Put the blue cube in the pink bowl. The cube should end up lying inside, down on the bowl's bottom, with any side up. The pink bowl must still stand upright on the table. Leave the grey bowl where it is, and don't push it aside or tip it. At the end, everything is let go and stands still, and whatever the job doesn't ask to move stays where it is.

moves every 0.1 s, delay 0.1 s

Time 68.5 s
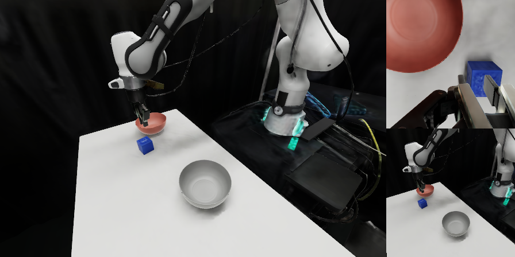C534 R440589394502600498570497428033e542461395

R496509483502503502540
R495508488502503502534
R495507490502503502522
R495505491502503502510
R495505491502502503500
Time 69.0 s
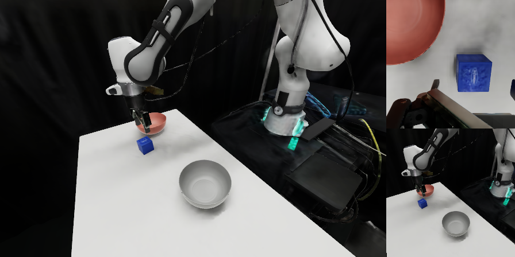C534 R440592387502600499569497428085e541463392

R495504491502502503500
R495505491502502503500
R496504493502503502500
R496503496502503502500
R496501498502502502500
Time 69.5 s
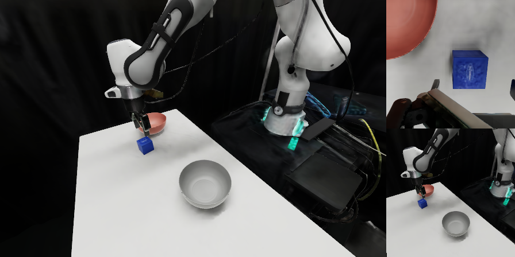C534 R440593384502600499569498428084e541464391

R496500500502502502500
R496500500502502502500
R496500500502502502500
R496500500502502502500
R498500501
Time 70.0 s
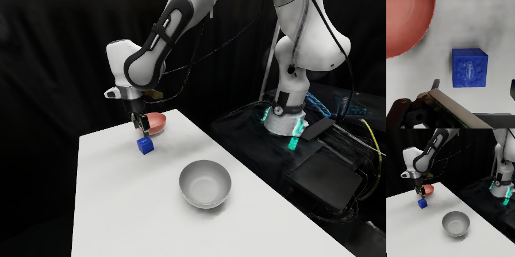C534 R440593383501600499568498427084e541464390

R499501502
R500500503
R500500504
R500500503
hold
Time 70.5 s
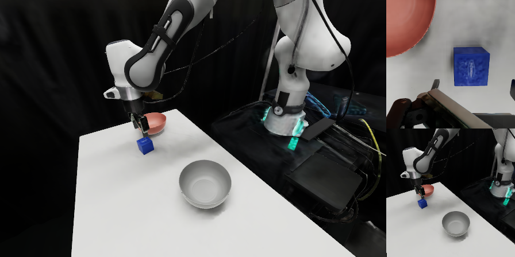C534 R439594384500600500567500426084e540464390

hold
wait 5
R501513500
R501524500
R501532500
R501533499
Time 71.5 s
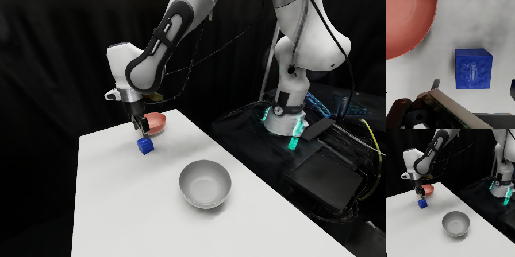C534 R439598384500600501567501426084e539466390

R501524498
R499518497
R498512496
R497509496
R497509495
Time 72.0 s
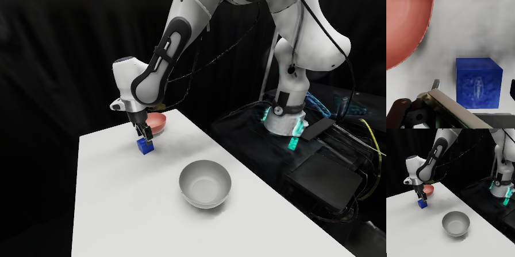C534 R440606385500600502568502426084e536470389

R497509495
R497508495
R497508495498500500492
R497508495498500500492
R498506495498500500482
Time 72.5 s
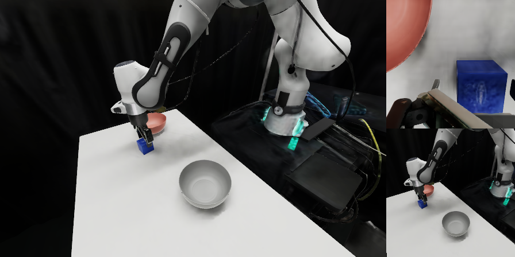C534 R440609385500600502568502426080e535472389

R498505495498500500490
R498503495498500500479
R497501495498500500489
R497500495498500500490
R497500495
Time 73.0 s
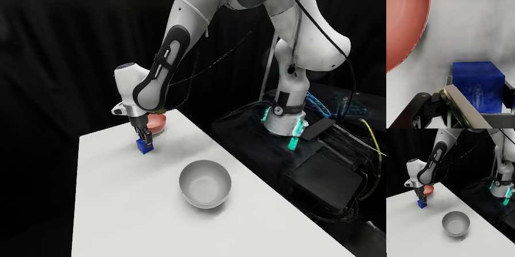C534 R440610385500600502568502427055e534473388

R498500496
R499501497
hold
hold
hold
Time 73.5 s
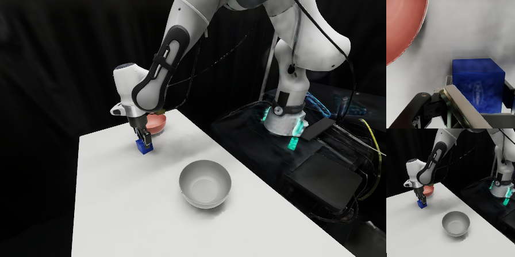C534 R439611384500600502568502427055e534473389

hold
R501499499499500500460
R501499499499499500460
R501499499500499500460
R502500500500499499460
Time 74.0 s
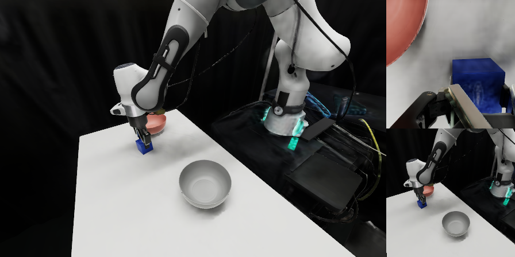C534 R439611384499600501567501426046e534473389

R502500500500499499460
R502500500500499499460
hold
hold
hold
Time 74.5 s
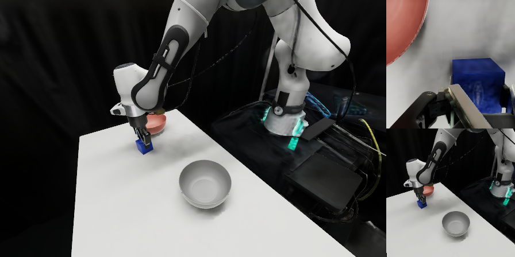C534 R439611384500600501568501427046e534473389

hold
hold
hold
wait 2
R501482500
R501464500
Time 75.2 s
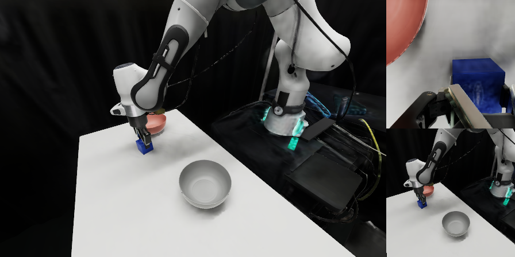C534 R439611384500600501568500427046e534473389

R500443504
R499426508
R500426527
R501435545
R503457556
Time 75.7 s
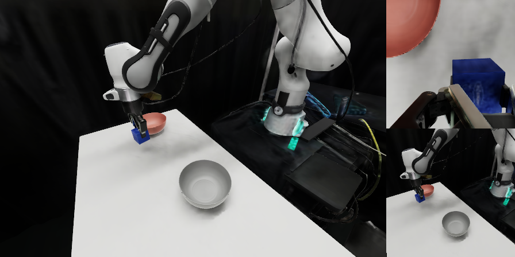C534 R438593386501600500568499427046e539466391

R505477559
R505490555
R505498551
R503500547
R501500544
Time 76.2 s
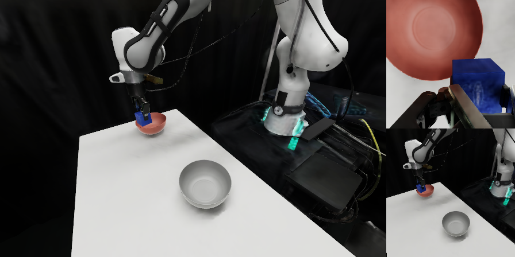C534 R437585407501600500568499427046e542461398

R500500532
R499502528
R498504523
R497505522
R496504521
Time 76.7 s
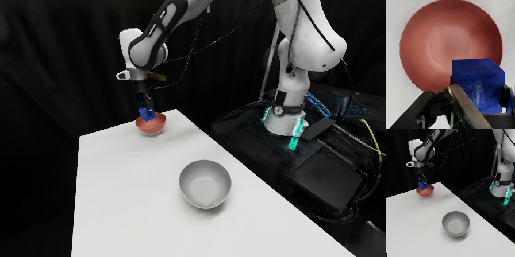C534 R438586418502600500568499427046e541461402

R494503519
R493502517
R492502515
R491502514
R491502514
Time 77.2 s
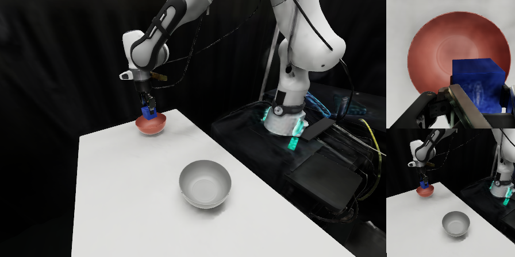C534 R439587423502600500568498427046e541462404

R491502514501500503490
R491501512501500503490
R491500509501500503490
R491499507501501503490
R491499505501501503490
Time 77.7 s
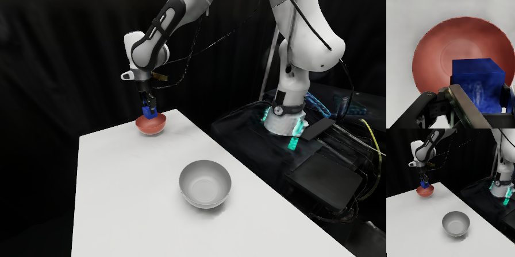C534 R439588426502600499568498427046e540463405

R491499505502500503490
R493500505
R495501504
R498501503
hold
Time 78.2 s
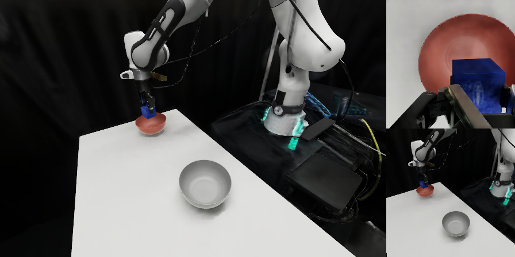C534 R437588427500600500568500427046e540463405

hold
hold
hold
R501514500
R501528500
R501538500
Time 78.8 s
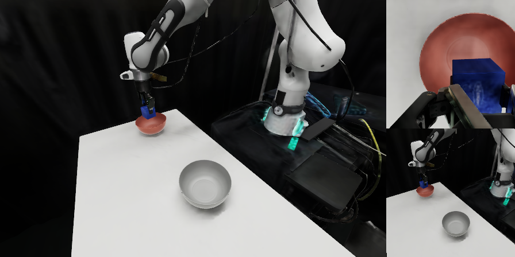C534 R437589427499600501568501427046e539464405

R501537500
R501533499
R499526498
R498519497
R498515496
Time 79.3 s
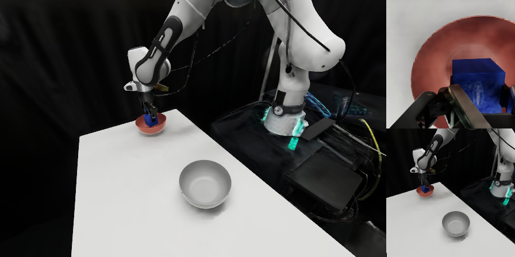C534 R437602428500600503568502427046e535470405

R498512495
R498511495
R498510495
R499510496
R499510496497501500490
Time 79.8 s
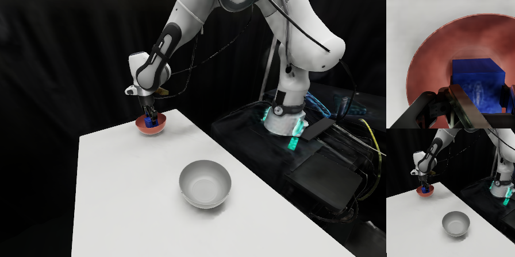C534 R437606428500600503569502427046e533473405

R499509496497501500490
R498506496497501501490
R498503495497501501490
R499501495497501501490
R499500495497501500490
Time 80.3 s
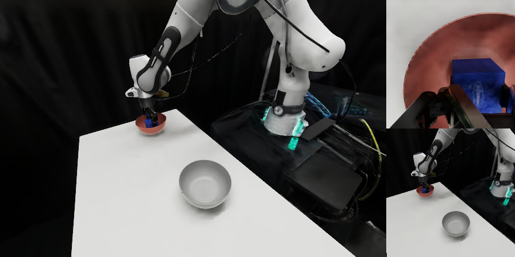C534 R437609428500600503569502428046e532474405

R499500495497501500490
R500500496497501500490
R501501498
hold
hold
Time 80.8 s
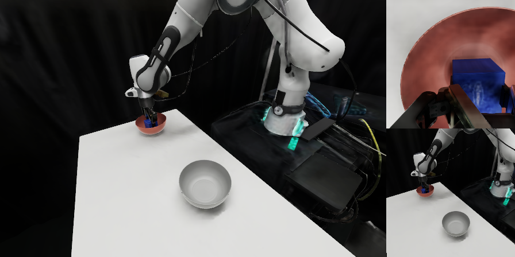C534 R437609427500600501568501427046e532474405

R501500500500500500539
R501500499500500500539
R501500499500500500539
R501500499500500500530
R501500500500500500518
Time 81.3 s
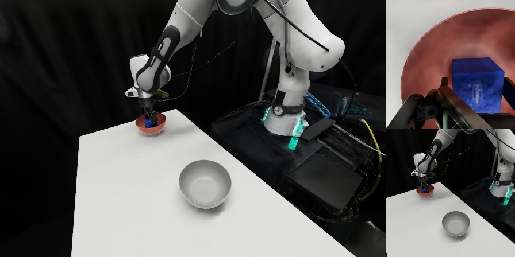C534 R437609427500600500568501427072e532474406

R501500500500500500506
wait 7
R501476500
R501452500
R502429500
R504413500
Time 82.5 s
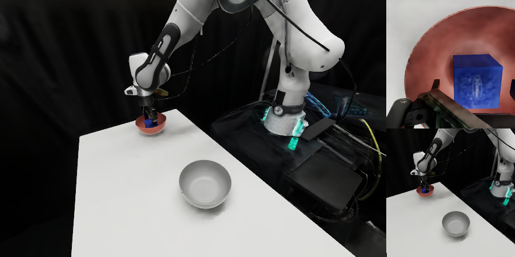C534 R436604427499600500568501427084e534472406

R507431501
R509457502
R511483503503500498500
R511499504503500498500
R509504504504500498500
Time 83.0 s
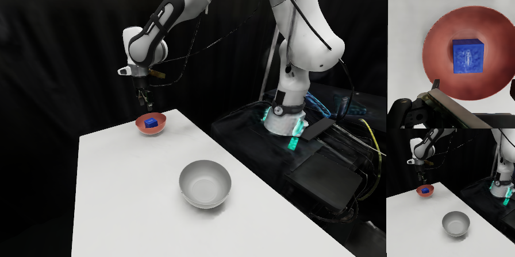C534 R435584426498600497568499426084e541462406

R507501504504500498500
R503499504504500499500
R501497503
R500497502
R500497501
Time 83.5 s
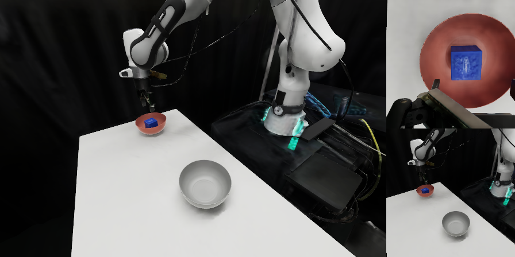C534 R437586427500600500569500427084e541462405

R500497501
R500497500
R500497500
hold
hold
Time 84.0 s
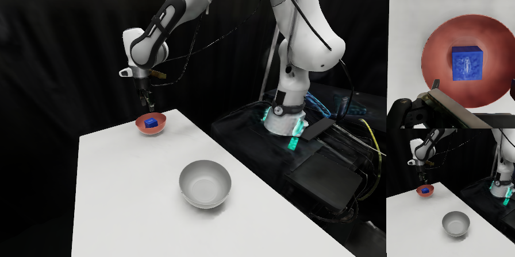C534 R437585427500600501568501426084e541462405

hold
hold
hold
hold
hold
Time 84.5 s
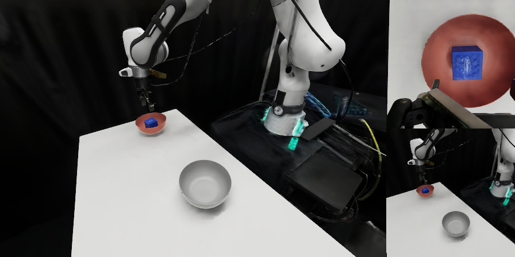C534 R437585427500600501568501426084e541462405

hold
hold
hold
hold
hold
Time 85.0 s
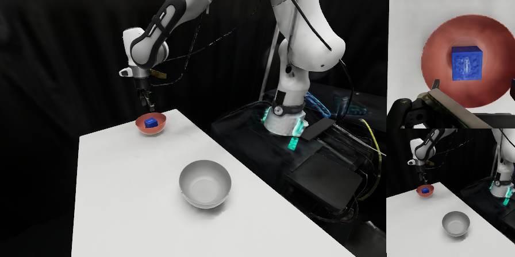C534 R437585427500600501568501426084e541462405

hold
hold
hold
hold
hold
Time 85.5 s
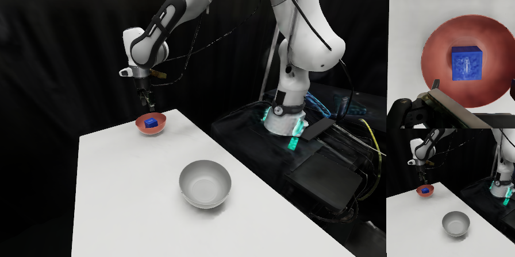C534 R437585427500600501568501426084e541462405

done
